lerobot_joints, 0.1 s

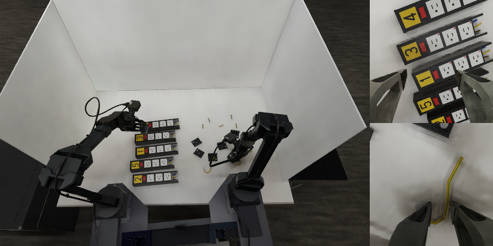R joints -14 15 63 -4 11 -39, 186 -334 17, -1 1 -100, 49 -87 -1, 21. L joints -16 -3 35 -9 45 8, 330 169 184, 18 -16 -97, -34 -93 10, 68. Camera -155 -35 1071, 49 -3 -87, -10 -99 -2
{"right_j1.pos": -14.5, "right_j2.pos": 15.4, "right_j3.pos": 63.1, "right_j4.pos": -4.3, "right_j5.pos": 11.2, "right_j6.pos": -39.1, "right_grip.pos": 31, "left_j1.pos": -16.1, "left_j2.pos": -2.6, "left_j3.pos": 34.6, "left_j4.pos": -8.9, "left_j5.pos": 45.2, "left_j6.pos": 7.7, "left_grip.pos": 100}

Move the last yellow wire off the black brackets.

{"right_j1.pos": -14.1, "right_j2.pos": 12.6, "right_j3.pos": 63.3, "right_j4.pos": -3.7, "right_j5.pos": 13.8, "right_j6.pos": -38.2, "right_grip.pos": 32, "left_j1.pos": -16.1, "left_j2.pos": -2.6, "left_j3.pos": 34.6, "left_j4.pos": -8.9, "left_j5.pos": 45.2, "left_j6.pos": 7.7, "left_grip.pos": 100}
